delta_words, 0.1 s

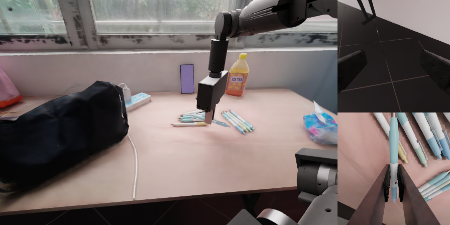R 144 325 482, 1 100 -1, 53 0 85, 10. L -616 740 103, -43 67 60, 81 0 58, 86. Base. Head -35 32. Camera 370, 0 52 85, 100 0 0

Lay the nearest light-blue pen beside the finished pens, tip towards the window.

R right 10 up 1 away 4 cw 6 close 4 L right 0 E501500
